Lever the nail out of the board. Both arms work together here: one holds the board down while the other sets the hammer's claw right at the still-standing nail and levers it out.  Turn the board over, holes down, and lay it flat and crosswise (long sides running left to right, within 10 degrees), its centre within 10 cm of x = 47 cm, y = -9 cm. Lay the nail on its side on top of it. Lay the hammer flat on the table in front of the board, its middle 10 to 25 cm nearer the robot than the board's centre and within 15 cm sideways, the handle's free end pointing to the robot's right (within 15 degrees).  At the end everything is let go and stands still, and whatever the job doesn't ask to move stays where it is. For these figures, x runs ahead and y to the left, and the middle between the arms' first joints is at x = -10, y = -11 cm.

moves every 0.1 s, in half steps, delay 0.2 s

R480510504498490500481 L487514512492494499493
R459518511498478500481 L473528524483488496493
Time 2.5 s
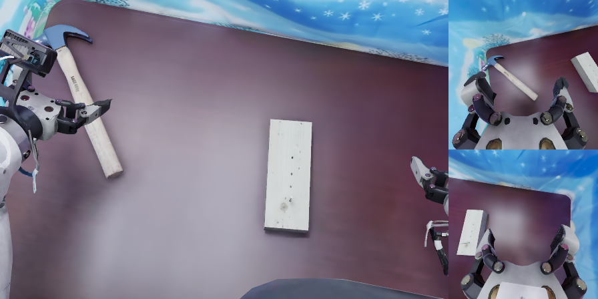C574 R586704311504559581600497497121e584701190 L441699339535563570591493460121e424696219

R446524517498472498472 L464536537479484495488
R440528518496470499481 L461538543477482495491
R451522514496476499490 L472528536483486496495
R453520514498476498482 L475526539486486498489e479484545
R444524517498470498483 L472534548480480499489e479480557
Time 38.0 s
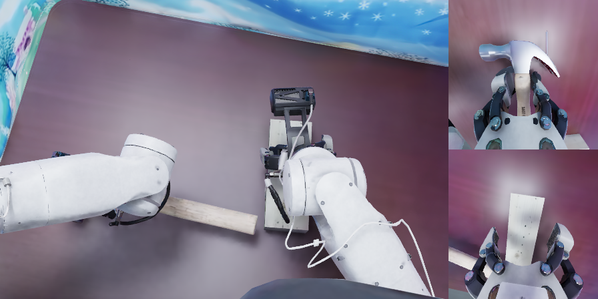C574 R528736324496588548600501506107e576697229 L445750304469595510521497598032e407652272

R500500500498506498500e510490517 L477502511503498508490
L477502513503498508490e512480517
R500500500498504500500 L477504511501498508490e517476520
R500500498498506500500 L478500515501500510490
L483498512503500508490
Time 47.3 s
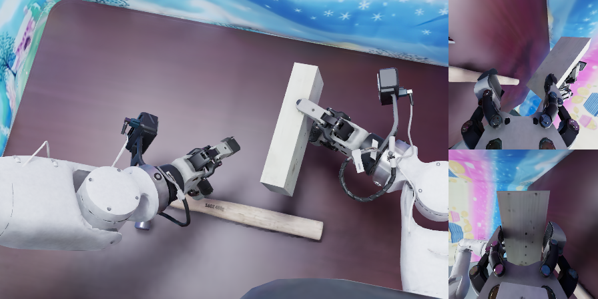C574 R533714334423522560528596501085e571701218 L498726316572558539543420541088e405629276

R502498498501500512490 L505490507513522476506
R500498498503500512490 L507488509513524474500e498534496
R500498500501502512490 L511488509513524474506
R498500498501502512490 L509488511515522474505
R500498498501500512490 L513488506515524474506
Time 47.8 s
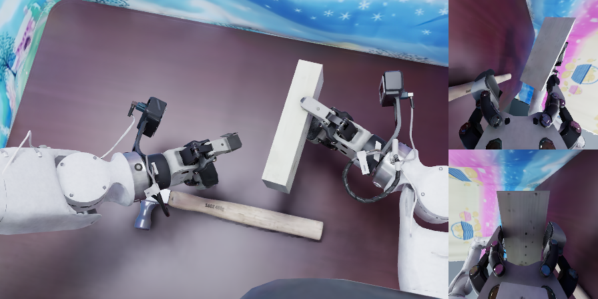C574 R533713334422512562518598503085e569702218 L502722318590534526529407522096e404635275

R500500496501500512490 L515488506515524474500
R500498498501500510490 L517488508513522476506e520558496
R498500498501500508490 L517492508512518480500e515560490
R500500498501500506490 L513492508508512483500
R500498498501500506490 L513496504506510487500
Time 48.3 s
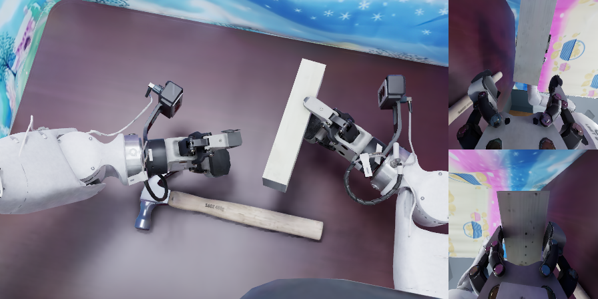C574 R533712334422503563508600505085e568702218 L507717319599509507509401505105e409646276

L513496504507508491500
R498500498500500504490 L512496502505508491500e508538487
R498498498501500506490 L514494502505508491500e506544483
L511494507503506490500
L506496503501504494500
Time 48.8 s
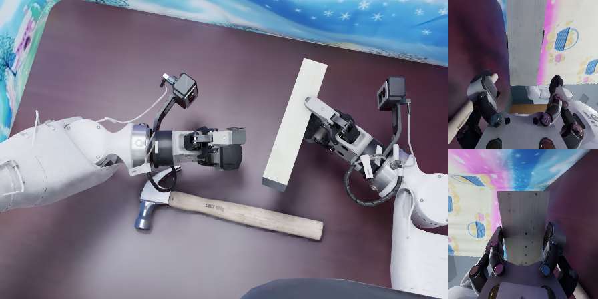C574 R534712334422499563504600506085e567701218 L510716320600499498499400499106e413655275

hold
hold
hold
hold
hold
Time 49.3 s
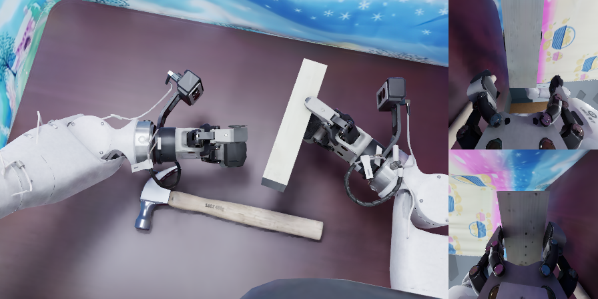C574 R533712334422499563503600506085e567701218 L512715321600496496495400498106e415659274

L512500499
L526500499
L536498500500500500494
L536498500500502500494e511522493
L532498498e506526487
L521496503
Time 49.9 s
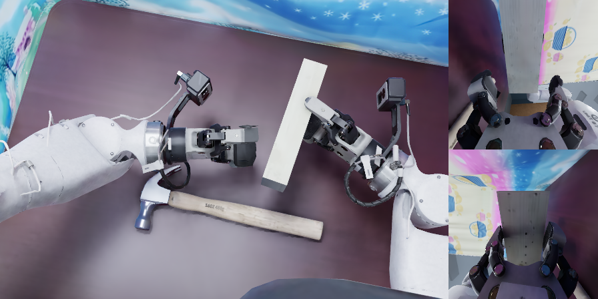C574 R533712334422498563503600506085e567701218 L517715320600496495496400497103e417660275

L518500502
L516500502
L516500500
L514500500e500518488
L516500500e500520486
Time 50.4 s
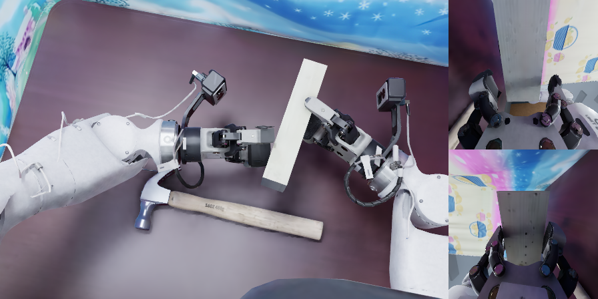C574 R533712334422498563503600506085e567701218 L522715320600495495495400498101e419663274

L514496502
L510500501
L504500500500500500460
L500500500500500500460
L500500500500500500460
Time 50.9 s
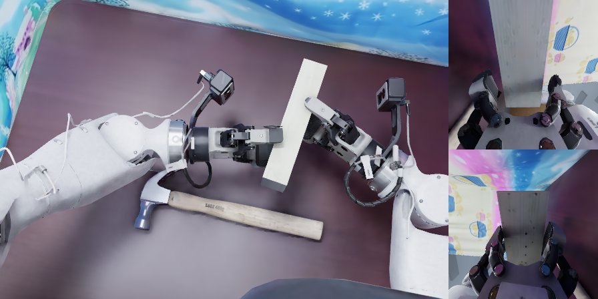C574 R533712334422498563503600506085e567701218 L525715321600495495495400497095e420666272

L500500500500500500460
L500500500500500500460
L500500500500500500460
hold
hold
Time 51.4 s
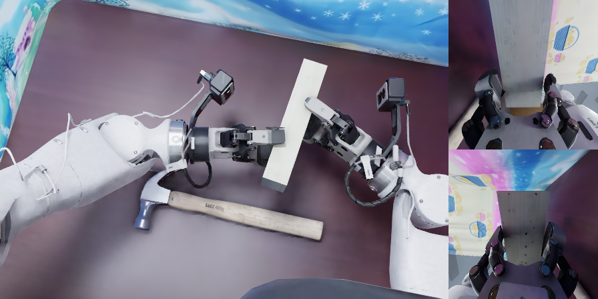C574 R533712334422498563503600506085e567701218 L525715321600495495495400497085e420666272

hold
hold
R500500500502500500528
R500500500502500500528
R500502500500500500523
R502502500498500500506
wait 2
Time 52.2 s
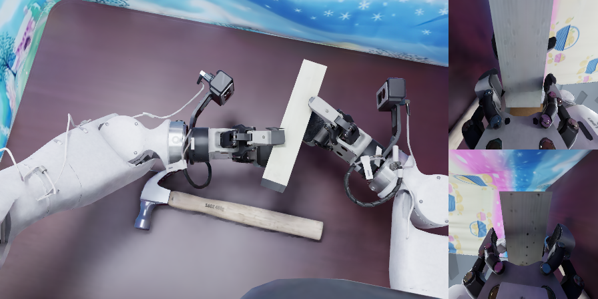C574 R533712334422498563502600507111e567702218 L525715320600495495495400497085e420666272

hold
R522502481
R546502464
R557514453503496492500
R552518449506490487500
R535520455507482479494 L498504502507506505490
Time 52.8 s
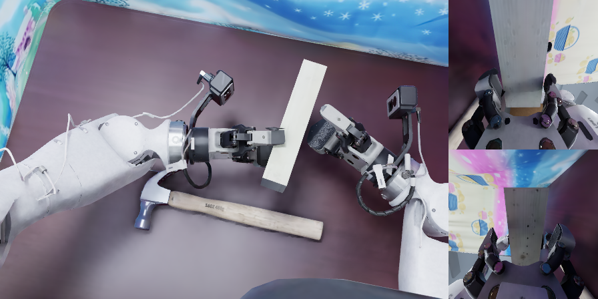C574 R539712329422498562503600507111e569702215 L525715320600495495495400497085e420666272

R519524461511478472494 L495508505513510510490e506504499
R508520469515478472493 L491512511522514515490e510502503
R504520469513478472500e559488503 L490512515524516515490
R502520469513476472494e565486502 L490514515526518517490
R500520468512476470500 L492512515529518519490
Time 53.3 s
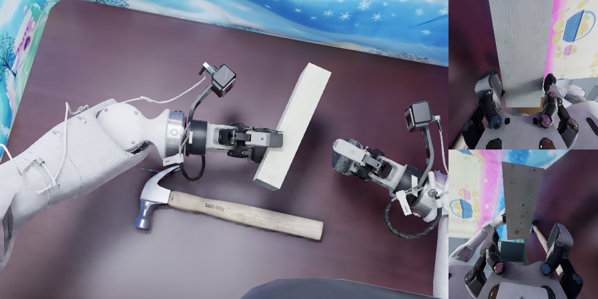C574 R545716319413509548521596519104e579702213 L523717321599506486504401486085e421666273

R496516470512476470494 L492514513529518519490
R496514470512476470500 L491512511527520519490e520492512
R495512472513478472494e555478503 L491514511527520519490e519494510
R493512473515478472500e559476503 L496510517526516515490
R492518471512476468494 L496512515526518517490
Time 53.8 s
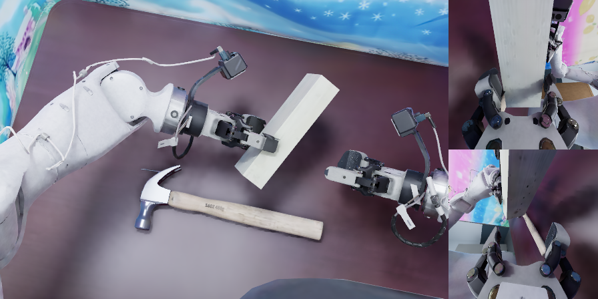C574 R544720311409528532539585536096e590698214 L520722323592529472516410459085e426662277

R489514475512476470500 L494514513527518519490
R489510475514478470495 L494514513529518519490
R487510477514478470500e542474511 L494514513528518517490
R485512478513476472495e544470517 L495512511526518517490e513494506
R489516477512476468500 L496514513527518519490e513496504
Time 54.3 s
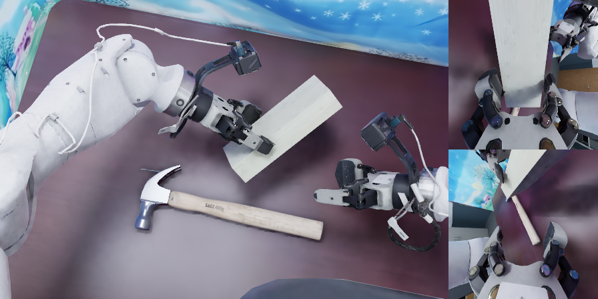C574 R541723305415549518550567555088e599694215 L518726326579551467521427435085e431657281

R487514477512478470494 L500512512526518515490
R485512480513478472500 L500514512526520515490
R486514482510476470494e523474525 L496514513526520517490
R484512482512476470500e526470531 L494516515526520517490
R490514485512476470495 L494518515526520517490
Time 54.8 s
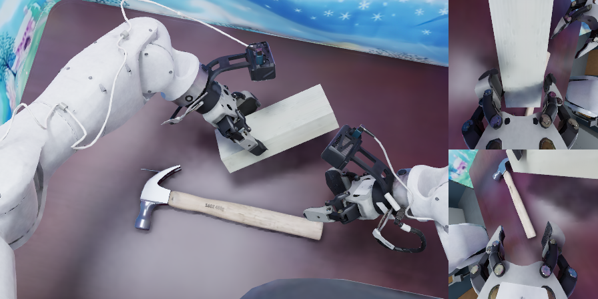C574 R536727299428569508552546572081e604690219 L516731329563572470518449416085e434655283

R488516483512476470500 L494520513524520517490
R486518486512478470495 L494522515524520517490
R482516486511478472500e507476537 L494524515526520517490
R484520486511476472495e509470543 L492528515526520517490
R495524489512474470500 L490532515526522517490
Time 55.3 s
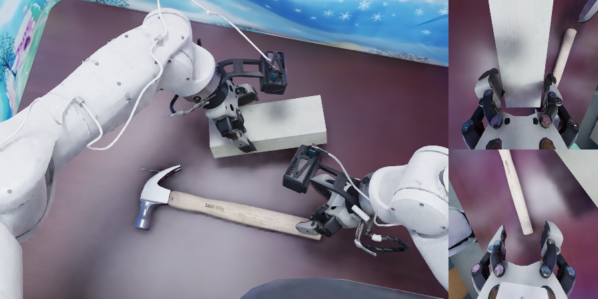C574 R532732295448586504546524586074e606686225 L513737333544587480508474404085e437652285

R493524489509478475495 L494532513520518514490
R489518491506482481500 L497528508515512508490
R493516493506486483500e504474532 L495526509511508507490
R496512497504492487500e512468531 L494522503507506505490
R504510498505492489500 L500518500
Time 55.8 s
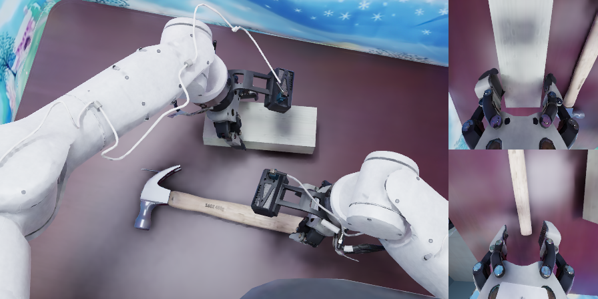C574 R529737291467595503532508594068e605683233 L510744337531595492494493400085e440652285

R500510498503492492500 L500516500
R498512496503492492500 L500518500502500502490
R496512499503494492500e501478526 L500518498
R498512496503494492500e503472528 L502516498e512496502
R504508501503494492500 L500514500e512494502
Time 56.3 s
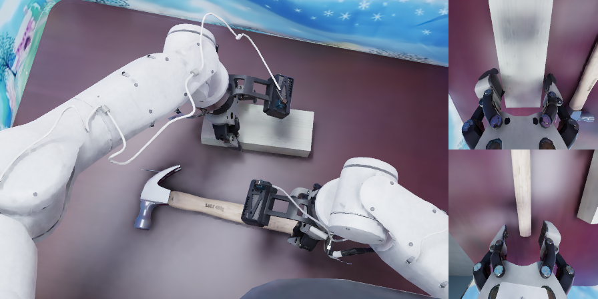C574 R528740290475597504526502596067e605679238 L510748337528596494492496400085e442653285

R504506501501496496500 L497508504
R500502500 L496506502
L496506500
L496506499
L496506499
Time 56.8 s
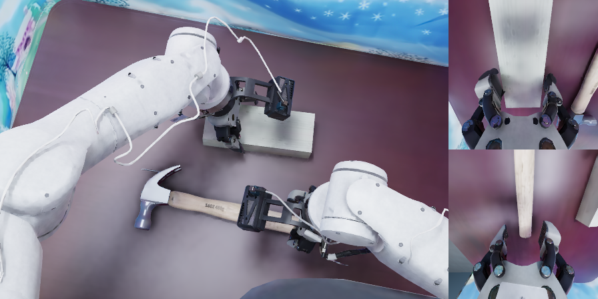C574 R529742290479598505523500597067e605676241 L511750337529596494492496400085e444652285

L496504499
L496504499
L496504499
L496504499500500502520
L496504499500500502520
L498504498500500500517
hold
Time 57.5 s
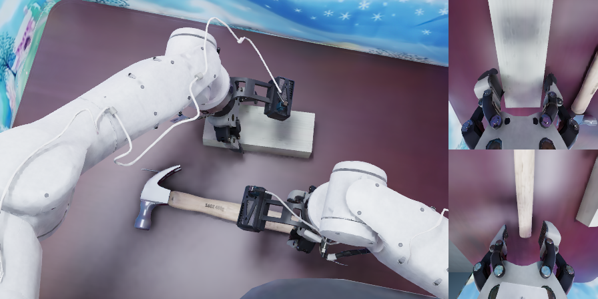C574 R528742290479598505523500597067e605676241 L510750337528596494492496400094e444652285

hold
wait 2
L496478500
L490458499
L473446495502500502478
Re508478515 L460446485500500504478
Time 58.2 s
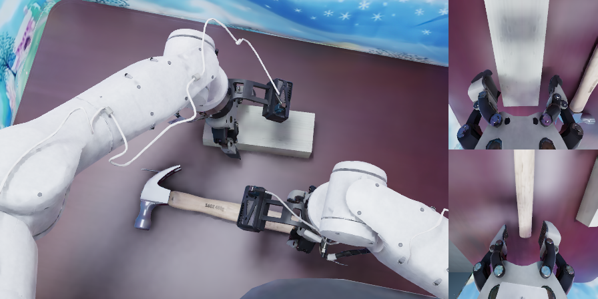C574 R528742290479598505523500597067e605676241 L509749336528596494492496400103e441651285

Re508474519 L468460486500500504486
R508500503 L462476483500498502475
L448484472500496500477
L436488472500494500486
R502508500500500500492e504480514 L439496467498496498478
